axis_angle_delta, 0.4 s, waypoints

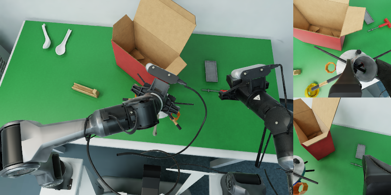R 294 -242 256, 77 27 -57, 33 -94 0, 0. L 236 -27 238, 54 -22 -81, -43 -90 -4, 46. Camera -30 1 861, 38 2 -93, 7 -100 0

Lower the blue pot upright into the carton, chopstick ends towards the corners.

right position: 0.1 -0.1 -0.3; rotation: 0.07 0.78 -0.62 0.7
left position: 0.3 -0.3 2.1; rotation: -0.87 -0.46 -0.15 3.6; gripper: 0.0
